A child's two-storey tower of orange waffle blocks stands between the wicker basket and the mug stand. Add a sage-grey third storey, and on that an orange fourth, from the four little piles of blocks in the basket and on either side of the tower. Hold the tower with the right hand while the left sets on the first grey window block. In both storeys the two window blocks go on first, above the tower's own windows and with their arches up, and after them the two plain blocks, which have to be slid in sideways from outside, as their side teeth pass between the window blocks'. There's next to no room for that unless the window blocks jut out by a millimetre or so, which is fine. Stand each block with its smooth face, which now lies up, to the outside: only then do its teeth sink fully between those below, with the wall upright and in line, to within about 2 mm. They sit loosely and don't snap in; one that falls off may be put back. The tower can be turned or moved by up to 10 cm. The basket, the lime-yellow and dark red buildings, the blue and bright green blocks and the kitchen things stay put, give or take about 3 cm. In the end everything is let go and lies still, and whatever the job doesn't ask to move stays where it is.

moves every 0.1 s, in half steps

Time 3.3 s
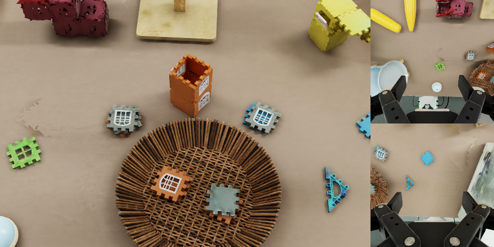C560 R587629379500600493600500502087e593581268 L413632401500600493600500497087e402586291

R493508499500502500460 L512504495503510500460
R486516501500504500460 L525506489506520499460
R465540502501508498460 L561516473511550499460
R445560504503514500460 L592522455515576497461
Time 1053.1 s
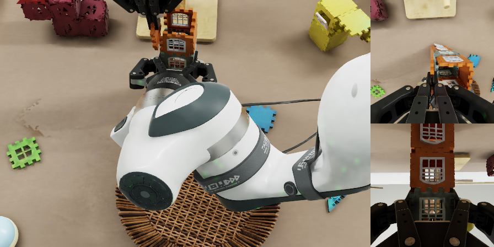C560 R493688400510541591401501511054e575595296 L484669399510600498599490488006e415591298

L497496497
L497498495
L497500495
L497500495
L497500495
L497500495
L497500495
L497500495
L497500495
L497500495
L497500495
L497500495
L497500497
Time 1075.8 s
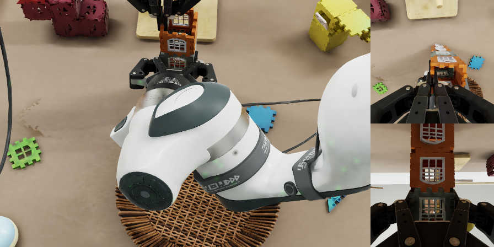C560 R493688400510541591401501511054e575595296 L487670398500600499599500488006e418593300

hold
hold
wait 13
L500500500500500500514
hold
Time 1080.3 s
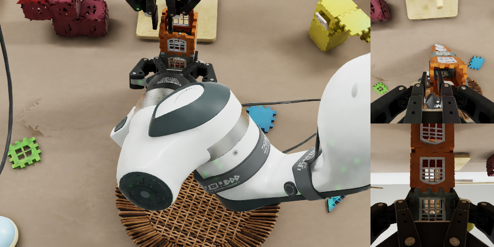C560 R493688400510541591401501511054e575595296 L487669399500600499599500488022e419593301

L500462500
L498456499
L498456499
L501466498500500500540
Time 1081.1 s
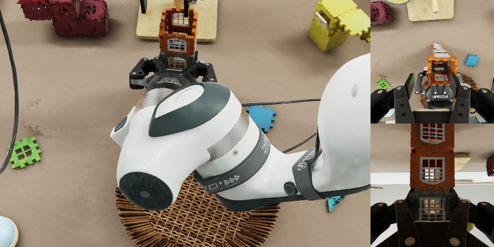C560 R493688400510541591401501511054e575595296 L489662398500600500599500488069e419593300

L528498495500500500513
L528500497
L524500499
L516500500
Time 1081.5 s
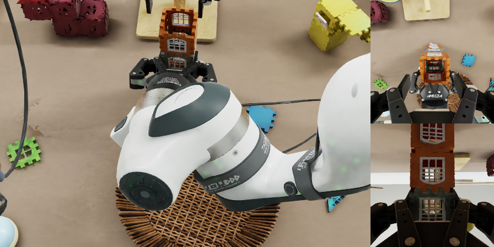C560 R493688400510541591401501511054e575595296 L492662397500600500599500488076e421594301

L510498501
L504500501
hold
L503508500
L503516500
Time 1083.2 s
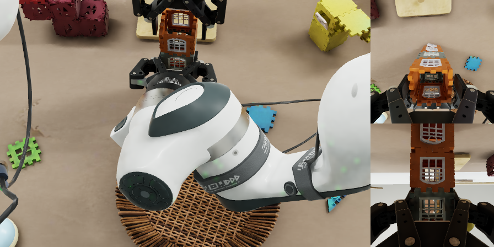C560 R493688400510541591401501511054e575595296 L494675397499600498599501488076e422596303

L497506503
L497504503
L496504502
L496500499
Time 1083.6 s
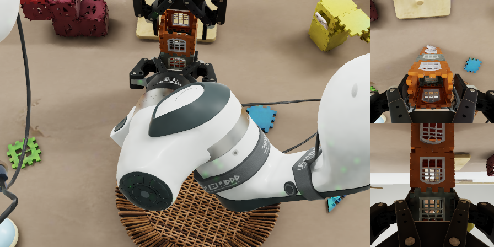C560 R493688400510541591401501511054e575595296 L494676398500600499599500488076e422596303

L495496496
L497494495
L497494495
L500496497
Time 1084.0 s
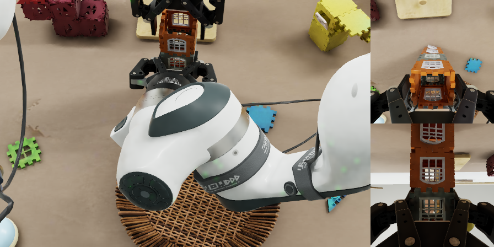C560 R493688400510541591401501511054e575595296 L493675398500600500599500488076e421595302

hold
hold
L503502500
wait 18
L503500503
hold
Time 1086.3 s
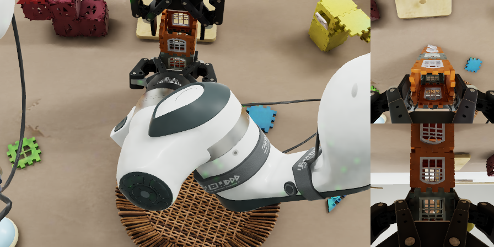C560 R493688400510541591401501511054e575595296 L493675397500600500599500488076e421595302

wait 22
L498500499
hold
hold
hold
hold
hold
hold
hold
hold
hold
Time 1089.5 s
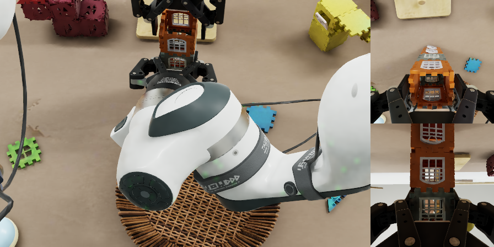C560 R493688400510541591401501511054e575595296 L494675398500600500599500488076e421595303

L498500499499500502485
L498500499499500502485
L498500499499500502486
hold
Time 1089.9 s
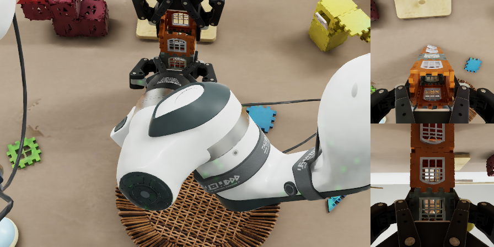C560 R493688400510541591401501511054e575595296 L493675398500600500599500488061e421595303

hold
hold
hold
hold
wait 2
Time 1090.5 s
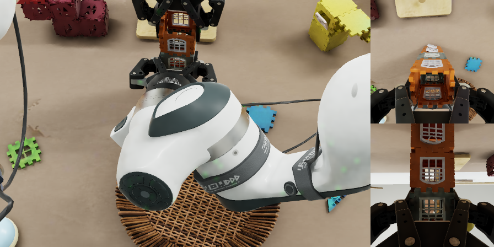C560 R493688400510541591401501511054e575595296 L493675397500600499599500488061e421595303

hold
hold
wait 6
L498498499500500500493
L498500499500500500493
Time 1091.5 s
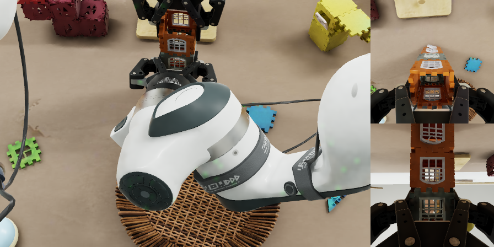C560 R493688400510541591401501511054e575595296 L493675398500600499599500488057e421596303

L498500499500500500494
hold
hold
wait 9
L498500499500500500505
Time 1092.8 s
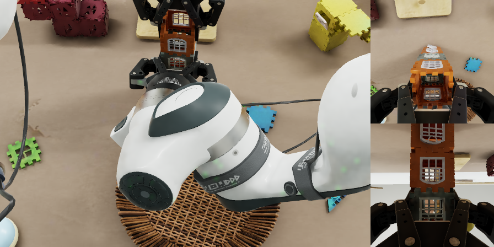C560 R493688400510541591401501511054e575595296 L493675398500600499599500488055e421596303

L498500499500500500505
L498500499500500500505
hold
hold
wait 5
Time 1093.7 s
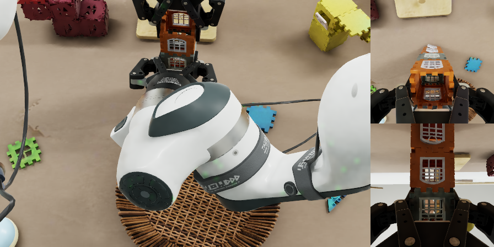C560 R493688400510541591401501511054e575595296 L493676397500600499599500488059e421596303

L500498500501500498513
L500498500501500498513
L500498500501500498512
hold
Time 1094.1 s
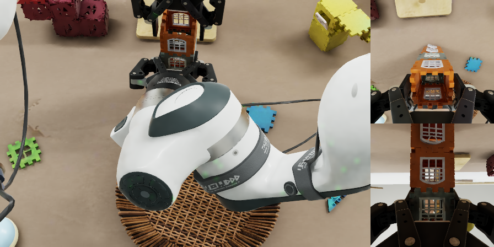C560 R493688400510541591401501511054e575595296 L493675397499600499599500488072e421595303

hold
hold
hold
hold
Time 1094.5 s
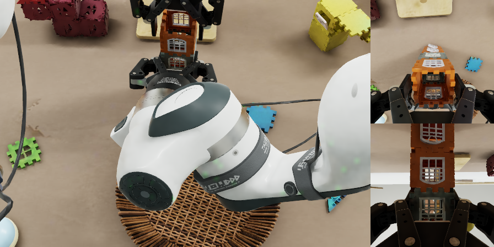C560 R493688400510541591401501511054e575595296 L493675397499600500599500488072e421595302

L504502501
hold
L503500500
L500498500
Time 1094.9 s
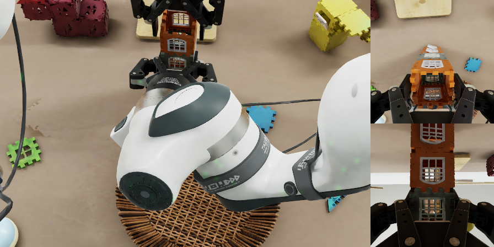C560 R493688400510541591401501511054e575595296 L493675397500600500599500488072e421595302

L500488500
L500480500
L500466500
L500454500
L500444500
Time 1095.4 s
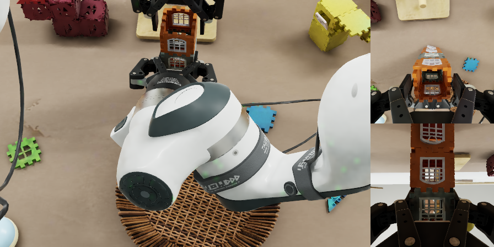C560 R493688400510541591401501511054e575595296 L493671398501600501599499488072e420594301

L500440497
L500450497
L501462496495500503500
L502478494495510503500
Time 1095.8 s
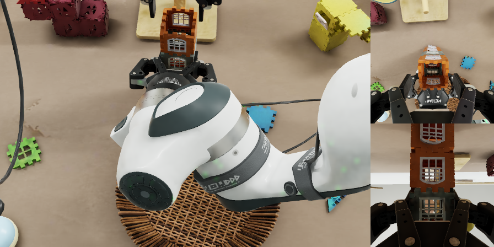C560 R493688400510541591401501511054e575595296 L493664398501600502599499488072e420594300

L504488495495520503500
L504494495495548503500
L503496497496572505500
L501498498496598505500
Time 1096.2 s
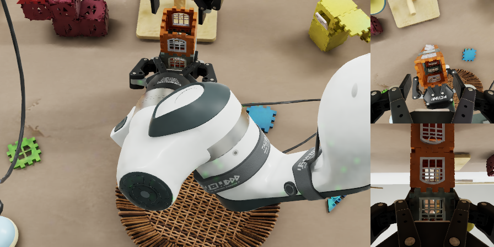C560 R493688400510541591401501511054e575595296 L494663397502600501593499463072e420594300

L499498502496616505500
L496500505498626506500
L495502506498632506500
L496502507498632506500
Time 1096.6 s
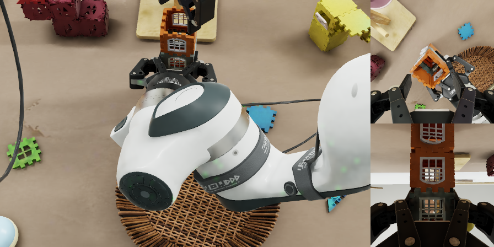C560 R493688400510541591401501511054e575595296 L494663396502600501553500415072e419594301

L495504509498630506500
L497502510498610506500
L497502510498592506500
L495502509498562506500
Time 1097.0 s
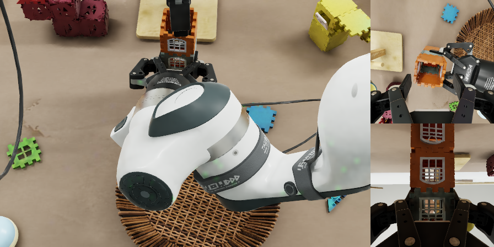C560 R493688400510541591401501511054e575595296 L494663396502600501500501400072e418594302

L495502509498538506500
L495502509498520506500
L495502509498510506500
L495502509498504506500
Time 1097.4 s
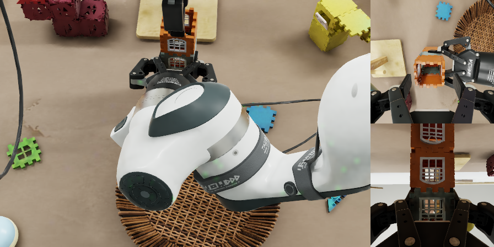C560 R493688400510541591401501511054e575595296 L494663396502600501488501401072e418594302

L494502510498502506500
L494502510498500506500
L495502509
L499500507
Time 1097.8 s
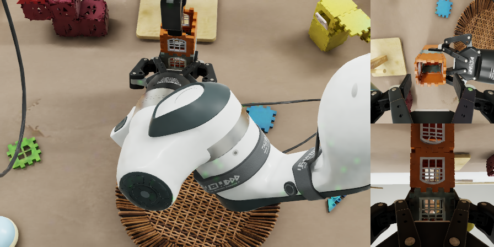C560 R493688400510541591401501511054e575595296 L493664397500600500487500401072e418595303

L502498504
hold
hold
hold
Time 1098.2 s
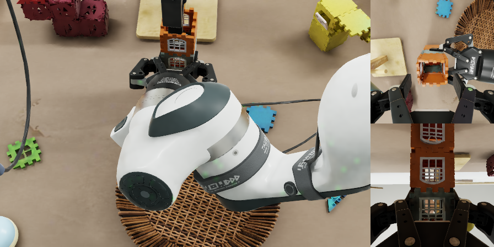C560 R493688400510541591401501511054e575595296 L493663398500600500487500401072e419596305

hold
hold
hold
hold
hold
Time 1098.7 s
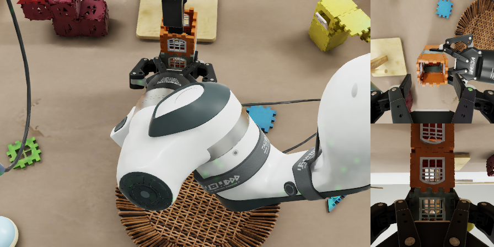C560 R493688400510541591401501511054e575595296 L493663398500600500488500401072e419596305

hold
hold
hold
hold
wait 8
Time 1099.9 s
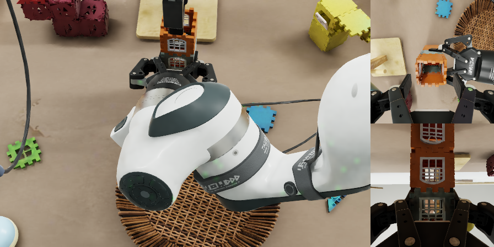C560 R493688400510541591401501511054e575595296 L493663397500600500488500401072e419596304

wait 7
L502504501
L502506501
L502516501
L503522503
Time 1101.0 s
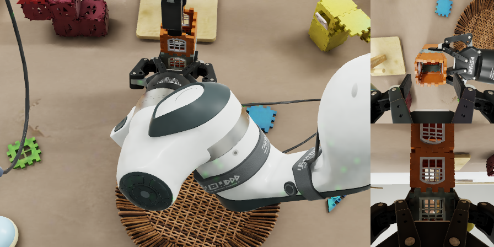C560 R493688400510541591401501511054e575595296 L493664397499600500488499401072e419596304

L503532503
L503534503
L502528504
L502524504
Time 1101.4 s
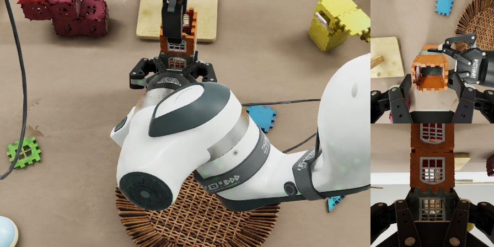C560 R493688400510541591401501511054e575595296 L493669397499600499488499401072e418596304

L503522505
L503520505
L503520505
L503520505
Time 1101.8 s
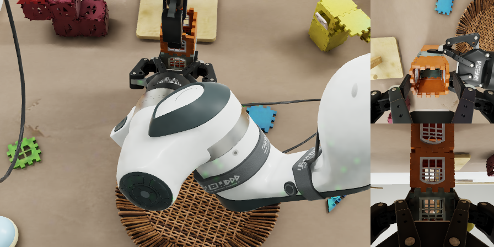C560 R493688400510541591401501511054e575595296 L493671397499600499488499401072e418596304

L503516505
L503514505
L505512507
L505510507
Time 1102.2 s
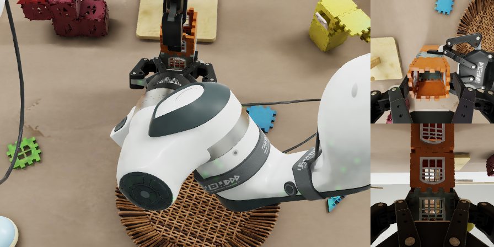C560 R493688400510541591401501511054e575595296 L493673397499600499488499401072e418596304

L505508507
L505506507
L504504508
L504504508
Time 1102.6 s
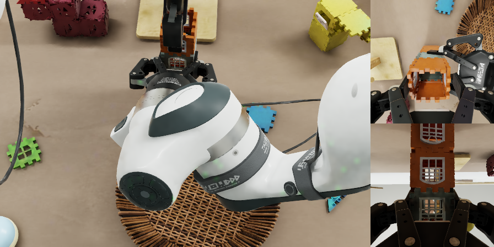C560 R493688400510541591401501511054e575595296 L493673397499600500488500401072e418596304

L503502505
L502504504
L503502503
L504502501
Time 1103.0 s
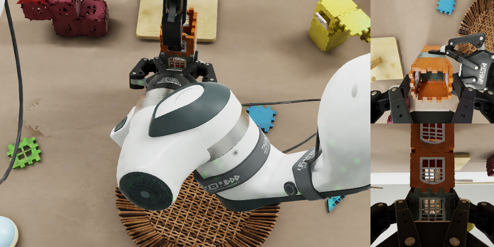C560 R493688400510541591401501511054e575595296 L493674398499600500488500401072e418596305

L504502501
L504502501
hold
hold
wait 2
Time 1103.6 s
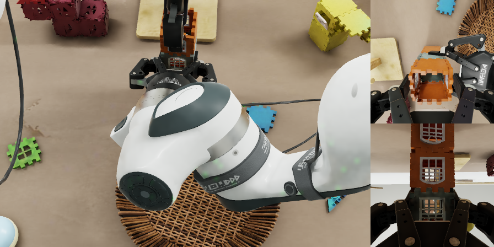C560 R493688400510541591401501511054e575595296 L493674398500600500488500401072e418596305

hold
hold
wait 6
L500500497499500502487
L500498497499500502487
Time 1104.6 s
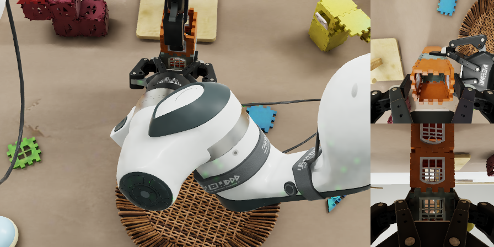C560 R493688400510541591401501511054e575595296 L493674398500600500488500401065e418596305

L500498497499500502488
hold
L498500496
L498500496
L498500496
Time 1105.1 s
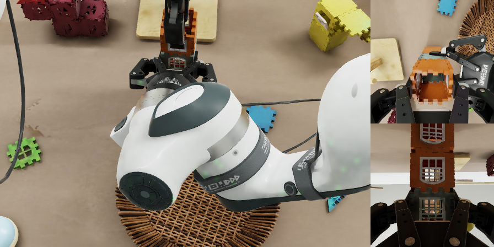C560 R493688400510541591401501511054e575595296 L493674398500600500488500401059e418596305

hold
hold
hold
hold
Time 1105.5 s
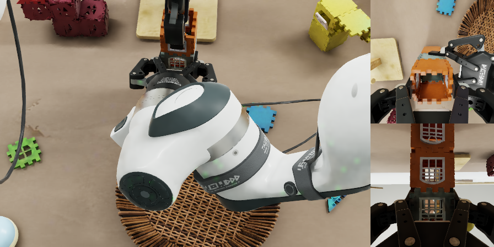C560 R493688400510541591401501511054e575595296 L493674398499600500488500401059e418596305

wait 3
L499500502500500500495
L499500502500500500495
L499500502500500500495
hold
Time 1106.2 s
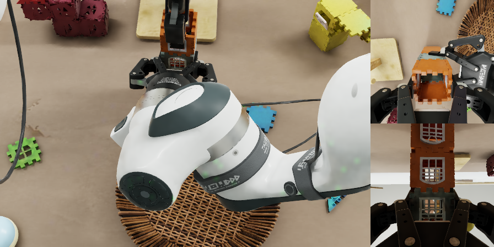C560 R493688400510541591401501511054e575595296 L493674398499600500488500401055e418597305

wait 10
L498500499500500500505
L498500499500500500505
L498500499500500500505
hold
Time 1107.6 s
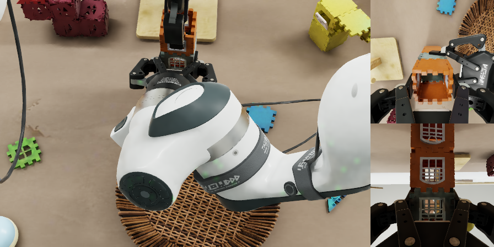C560 R493688400510541591401501511054e575595296 L493674398499600500488500401060e418597306

hold
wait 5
L501498498500500500513
L501498498500500500513
L501498498500500500512
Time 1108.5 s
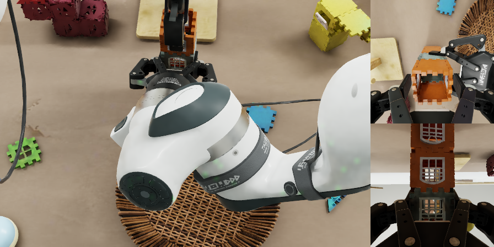C560 R493688400510541591401501511054e575595296 L493674398499600500488500401073e419597305

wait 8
L498496499
L498488499
L498480499
L500466500
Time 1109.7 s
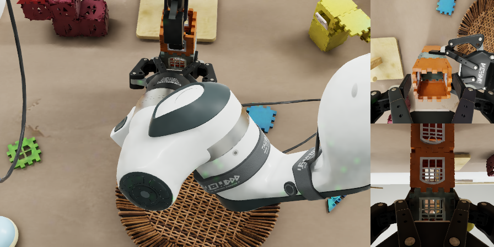C560 R493688400510541591401501511054e575595296 L493672398499600500488500401073e419596305

L501456498
L503448500
L503444500
L504446498
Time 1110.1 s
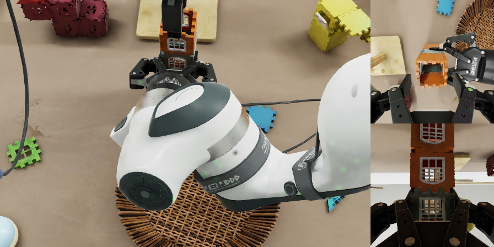C560 R493688400510541591401501511054e575595296 L492664398498600500489500401073e419596304

L506452499
L506466499
L506476499
L504490501
